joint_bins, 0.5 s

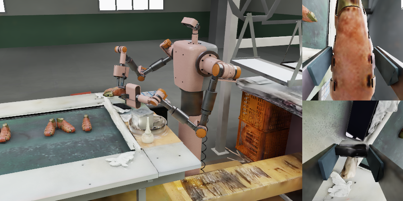R joints 137 -55 -92 -102 59 129 -97, 426 -413 145, 21 23 -95, 82 49 30, 42. L joints -101 -92 120 -116 -49 47 -57, 526 26 244, 46 -89 -1, 2 0 100, 60. Camera 938 1743 827, -32 -88 -34, -94 34 0

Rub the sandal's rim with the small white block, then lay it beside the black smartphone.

136 92 133 109 141 103 126 0 128 128 128 128 128 128 128 64
